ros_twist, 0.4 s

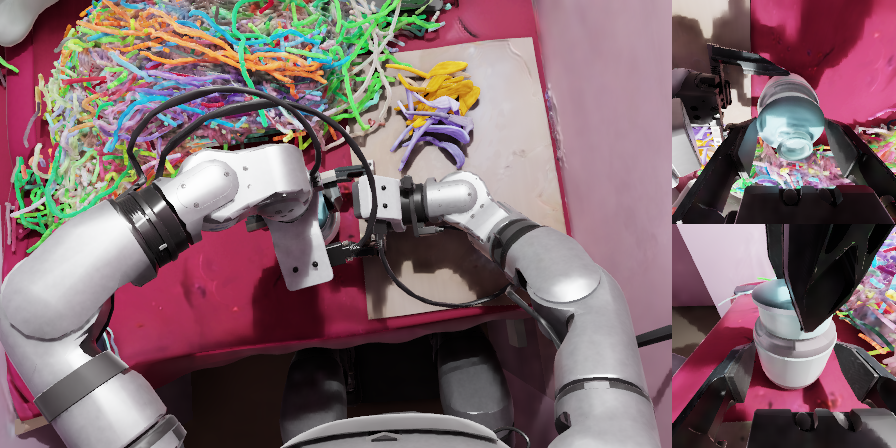R 264 57 47, 3 98 -19, 100 -3 0, 79. L 262 75 97, -1 2 -100, -15 99 3, 68. Camera 156 -17 718, 14 8 -99, -10 -99 -10

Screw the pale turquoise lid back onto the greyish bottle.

right_twist: {linear: {x: 0.000, y: 0.000, z: 0.000}, angular: {x: -0.01, y: 0.00, z: 0.00}}
right_gripper: {position: 0.038}
left_twist: {linear: {x: 0.000, y: 0.001, z: 0.000}, angular: {x: -0.02, y: 0.00, z: -0.74}}
left_gripper: {position: 0.064}
